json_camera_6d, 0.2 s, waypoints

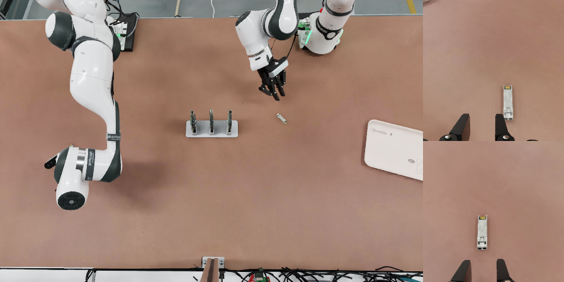R -545 72 1024, -41 -29 86, 77 -62 16, 28. L 288 -192 1072, 50 71 49, -76 64 -16, 28. Camera 1042, -2 -33 -94
{"right": {"position": [-0.545, 0.072, 1.024], "rotation": [-0.490, -0.728, -0.479, 0.769, -0.620, 0.156], "gripper": 0.028}, "left": {"position": [0.288, -0.192, 1.072], "rotation": [0.421, 0.289, -0.860, -0.755, 0.637, -0.156], "gripper": 0.028}}

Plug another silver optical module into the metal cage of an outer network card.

{"right": {"position": [-0.548, 0.076, 1.014], "rotation": [-0.463, -0.745, -0.480, 0.772, -0.605, 0.194], "gripper": 0.028}, "left": {"position": [0.259, -0.184, 1.075], "rotation": [0.444, 0.277, -0.852, -0.767, 0.609, -0.201], "gripper": 0.028}}
